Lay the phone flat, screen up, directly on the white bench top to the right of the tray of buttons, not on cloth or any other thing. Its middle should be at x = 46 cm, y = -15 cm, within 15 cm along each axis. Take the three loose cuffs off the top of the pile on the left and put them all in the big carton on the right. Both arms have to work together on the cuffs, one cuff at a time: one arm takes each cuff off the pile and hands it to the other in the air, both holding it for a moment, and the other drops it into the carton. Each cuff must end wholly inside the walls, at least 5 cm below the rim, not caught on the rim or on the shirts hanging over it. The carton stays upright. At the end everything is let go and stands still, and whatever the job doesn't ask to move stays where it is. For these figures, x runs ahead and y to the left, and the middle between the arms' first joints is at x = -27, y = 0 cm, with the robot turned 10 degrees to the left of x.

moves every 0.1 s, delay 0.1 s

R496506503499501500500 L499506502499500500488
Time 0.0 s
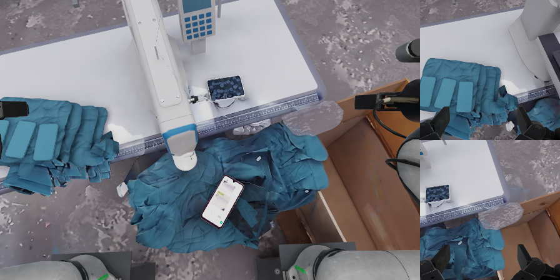C569 R591638326495589545600503505089e588587176 L399636318501589546600497504089e424586170

R493512506498501501500 L497512504499500500488
R481529511494503502500 L492529507496500499491
R469543516491505503500 L487544511493500499500
R454559516487508503500 L478562512489501499500
R444569514484510504500 L471575512486502499500
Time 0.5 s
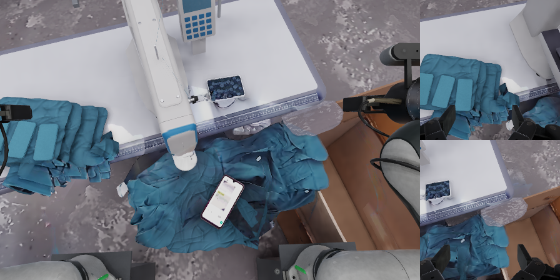C569 R586646327495591541600505502089e589583180 L398644319502590543600496505077e423583174

R438573506481512504500 L464582509485502500500
R435573499480513504500 L461585506484502500500
R433569491480514504500 L460586503485502501500
R432566484481515503500 L460586500486503503500
R431562477483515503500 L463585500488503504500
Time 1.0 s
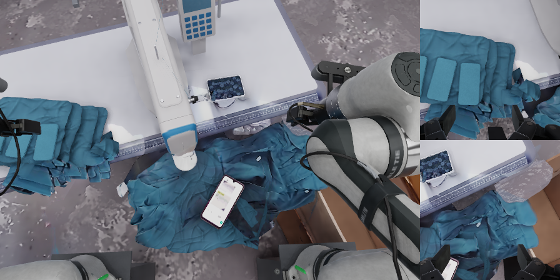C569 R564671324495598520599508487089e587569199 L387672319504596528600495505077e418568194

R430558472484516502500 L467584500490503504500
R430555465486516502500 L475574503492503504500
R430553461488516501500 L481566505494503504500
R431551456490515501500 L489549507496502503500
R432550452491515500500 L494535509498502501500
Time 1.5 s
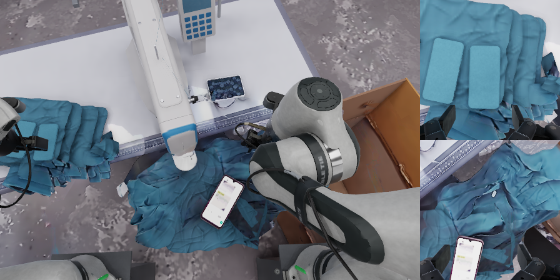C569 R539692310496600503595505468089e583562217 L378699318500598519600499504077e411559222

R435550448493514500500 L497519510
R439550446494514500500 L497509510
R448548452495512500500 L498502509
R458545459496510500500 L498500507
R471538473496507501500 L499499506
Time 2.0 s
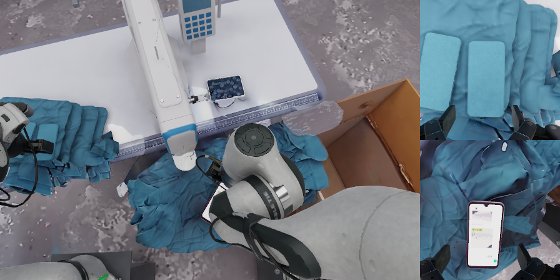C569 R518709291497600497589501455089e575560231 L377706319499599517600500504077e409559233

R480531484497506501500 L499500506
R487520493497504501500 L500500505
R490511499498503501500 L500501504
R492505502 L500501502
R493502504
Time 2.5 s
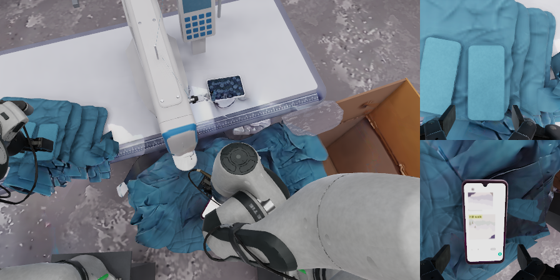C569 R513717285497600494587500450089e569560242 L377706320500598518600500503077e408559234

R495501504
R495501504
R496502503
R498502502
R499502501
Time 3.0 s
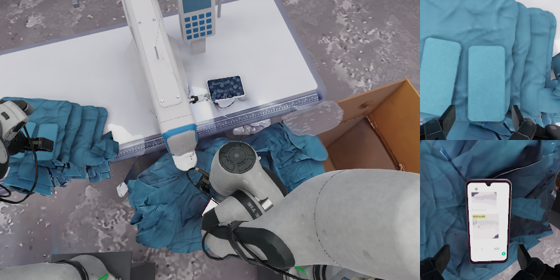C569 R511718285496600494586500449089e568560243 L377706321500598517600500503077e408559235

hold
hold
hold
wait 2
R504505500502500502500 L501504501
R506511500503499504500 L502509503
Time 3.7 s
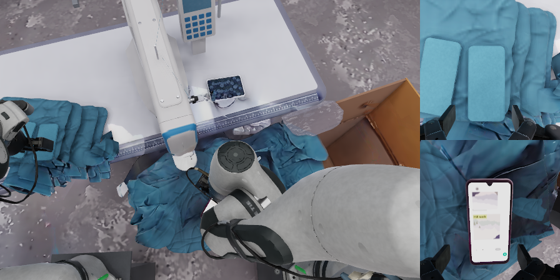C569 R511718286496600494586501449089e567561246 L376706321500598518600500503077e408559235

R508526499504499505500 L502514503
R509540496503499506500 L502519503
R507541494501499504500 L501520503
R505538493 L500518503
R504529496 L499515503
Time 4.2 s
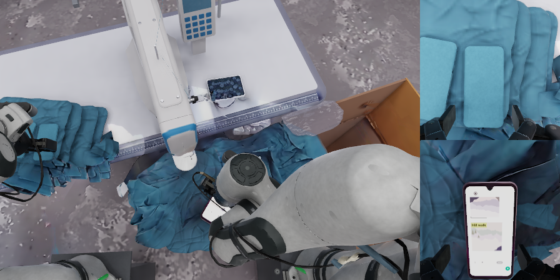C569 R512726286490599499586508449089e563563254 L377710321500598518600499503077e408560240

R502521499 L498513503
R500514501 L498509503
R500510502 L498506503
R500506502 L499504502
R502504502 L499502502
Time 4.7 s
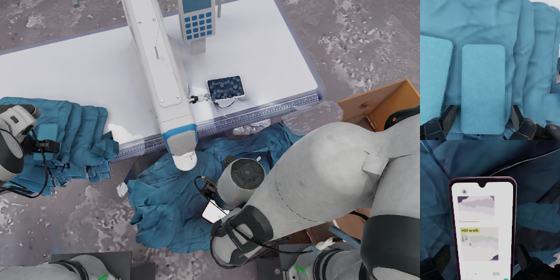C569 R512733285489599497585508448089e558567264 L377713322500598518600499503077e408561245

R502502502 L499502501
R503502502 L499501501
R503502502
R503501502
R502501501
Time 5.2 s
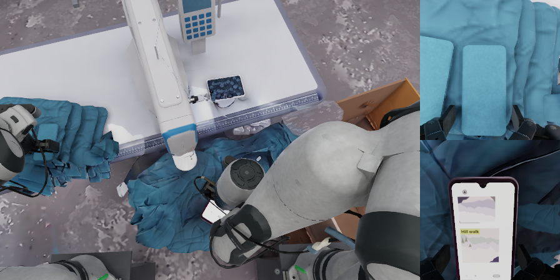C569 R512734285490599498586508449089e557568264 L377713322500598518600500503077e408561246

hold
hold
hold
hold
R500500500500500500460 L501500500500500500460
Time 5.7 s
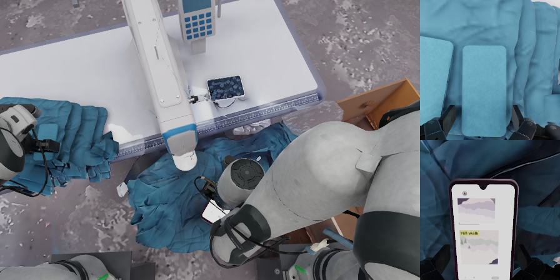C569 R513734285490599498587508450089e557568264 L377714322500598518600500503077e408561246

R500500501500500500460 L501500501500500500460
R500500500500500500460 L501500501500500500460
R500500500500500500460 L500500500500500500460
R500500500500500500460 L502502497499500500460
R500500501500500500460 L502502497499500500460
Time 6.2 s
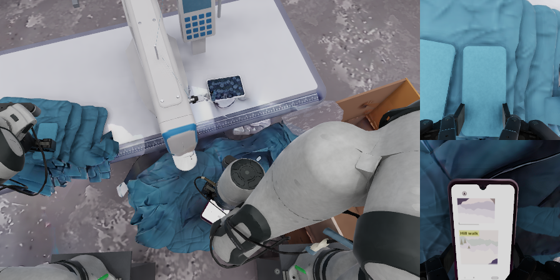C569 R513734285490599498587508451077e557568264 L376713323499598518600500503052e408561246

R500492500 L502495497499500500460
R500485500 L502488497499500500460
R511471511498501500490 L506467497499503498490
R522457523496501499490 L509446496500506496490
R543458546494500497490 L519423497502510494490
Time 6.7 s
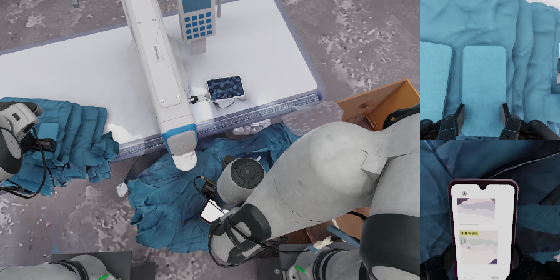C569 R513731286489599495586507450077e560566262 L378710323500599516600500498052e408561239

R557462564494500496490 L527406498503514494490
R564474574493500496490 L537400496505517493490
R564485575491499496490 L542399494505521494490
R560493577490499496490 L546404491506524494490
R555498578490499496490 L549408490506525494490
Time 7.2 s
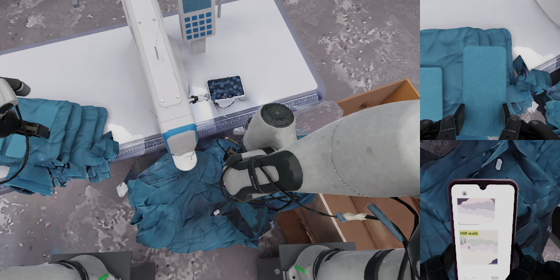C569 R531722310492599490586502449077e571563259 L389682325512598518598492480052e409561213

R548502580491499497490 L554413490506526495490
R544504582491499497490 L557416491507527494490
R539505586493499498490 L562420491507528494490
R537504589494499498490e510531556 L564423490507528494490
R532502592497499498490e507533553 L567427489507528495490
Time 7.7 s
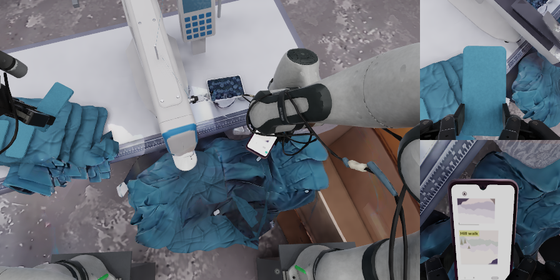C569 R550722340494598483586497449077e578569276 L409653323525595520585488449052e405569193

R529501593 L569430488507527496490
R522498595500499498490 L571434486507527496490
R517497597501499498490 L573438485507526497490
R511497599503499498490 L576444484507525497490
R507497600503498499490 L578450483507524498490
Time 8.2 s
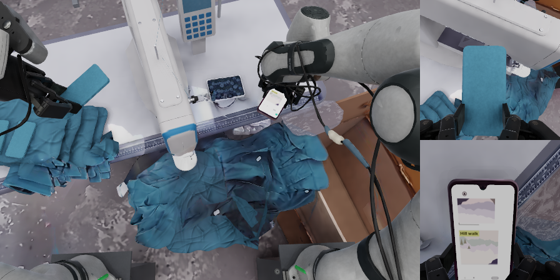C569 R560723374494599486586498449077e581581293 L436629321538591519562490422052e398573189

R500503593502499499490 L581458482506523498490
R495509587502499499490 L583464482506522499490
R494519564 L584474483505519499490
R494526544 L584482487505517499490
R497523525 L575490494505514499490
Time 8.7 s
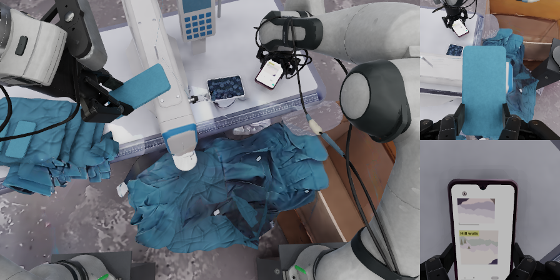C569 R559728405492599492586503449077e581599307 L471615313547587514535496407052e393571194

R500516514499499497490 L566496500504511500490
R503503509499500497490 L547498505503507500490
R503495507 L533497508503505500490
R504495504 L519496508502502500490
R504496503 L510494507
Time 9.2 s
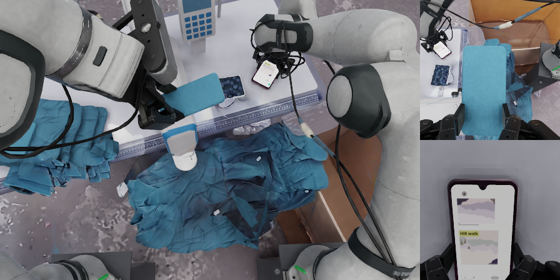C569 R558733408493599492586502450077e580606311 L489616312548587511526498403052e395567200

R504496503 L505493505
R504496502 L503493504
R503495502 L502494503
R502495501 L502494503
R501495501 L502495503
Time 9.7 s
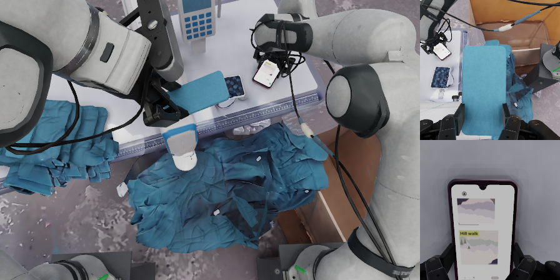C569 R559733408494599491587501450077e580607312 L490616312548587511525499403052e396567202

R499495500 L501497503
R499496500 L500499503
R499498499 L498501502
R499499498 L498501502
R500499498 L498501501
